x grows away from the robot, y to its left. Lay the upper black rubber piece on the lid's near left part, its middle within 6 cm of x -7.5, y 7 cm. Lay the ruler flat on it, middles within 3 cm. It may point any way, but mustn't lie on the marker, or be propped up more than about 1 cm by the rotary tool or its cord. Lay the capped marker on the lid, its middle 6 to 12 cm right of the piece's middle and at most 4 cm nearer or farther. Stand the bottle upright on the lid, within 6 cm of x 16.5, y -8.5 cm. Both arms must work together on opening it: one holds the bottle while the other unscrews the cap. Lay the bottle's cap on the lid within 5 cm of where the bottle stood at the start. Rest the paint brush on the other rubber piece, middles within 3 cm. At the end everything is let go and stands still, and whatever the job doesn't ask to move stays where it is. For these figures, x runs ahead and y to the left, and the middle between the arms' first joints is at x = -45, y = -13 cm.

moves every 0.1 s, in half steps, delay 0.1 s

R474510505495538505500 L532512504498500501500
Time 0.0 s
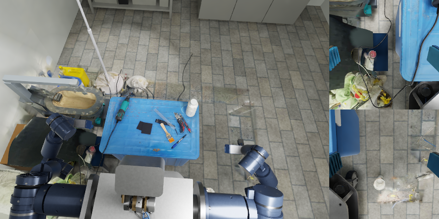C563 R602770329503595532600500492092e628750275 L389770363503595530600499493092e364751307

R442522509491576510500 L566520509496502501500
R421524516491586510500e423502573 L590526512496504501500
R420526514489594511500e457476575 L598530514496504501500e538494529
R422526514489596511500 L602532515494504500500e539488531
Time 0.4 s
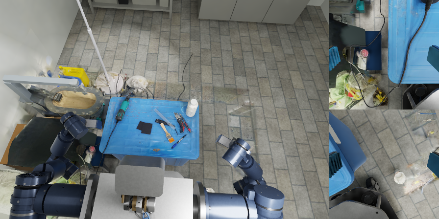C563 R592774332513597521579503438092e615751286 L403776365501597526600500493092e372751310

R419526516488598513500 L602532515496504501500
R415526515492596514500e428496537 L606530514496504501495
R418526513496596515500e429504518 L604530515494504500495
R418526513502596517500 L602530515494504500500
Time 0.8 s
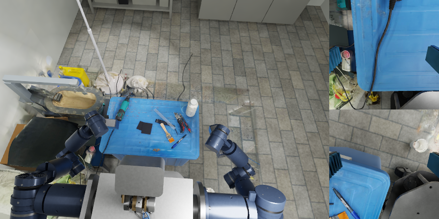C563 R577780335514599504513502401092e602749296 L425784367500598521600501491088e384750315

R416526513506596518500 L604530515496502501500
R416528513506594518500 L604530515496502501495
R418528513506596516500e437514479 L604530513494504500495e571470521
R418526513508596515500e439514473 L604530513494504500500
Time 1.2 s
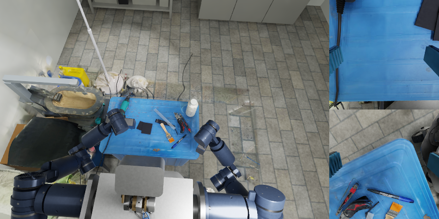C563 R560786339505600502440505420092e586752294 L447792370499599516599503490084e400746318

R420526514509596513500 L604532513494504500500
R418526513512596507481 L604530513494502500500
R416526511516594502481 L606530514494502500500
R418526511516596502481 L561512510
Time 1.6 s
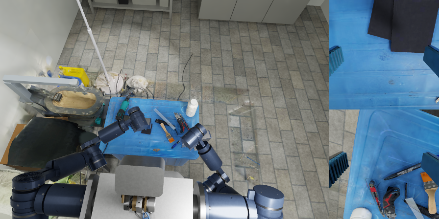C563 R545792343503599511401505485076e571754287 L468800372498599510599504488084e415737322

R420524514516596502484 L517496505
R418524513516596500481 L501498502
R418524513516596500484e434462505 L501498502
R449512505508550500500e472476513 L501498502
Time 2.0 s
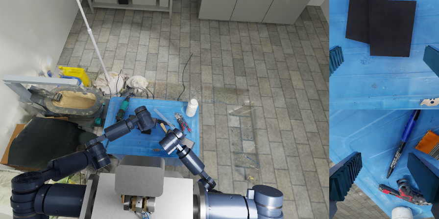C563 R529798346516597517419503559047e554751281 L474800372498600510599503487084e421733322

R484502500502506501500 L501498504
R492500498
R493500496
R491500495
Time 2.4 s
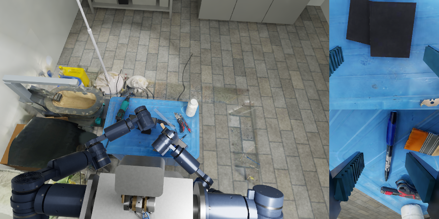C563 R525798347519597518427501568044e551748283 L474800373498599510599503487084e421733322

R491500495
R494500498
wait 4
L510514511509504498500
L520526520517506498500
L514538516511504499500
L507546512
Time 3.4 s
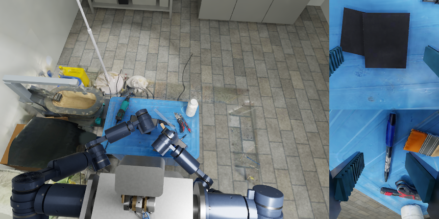C563 R525798347518597518427501569044e551748283 L477804376500599517599503485084e421734321

L502538509
L498530506
L499516502
hold
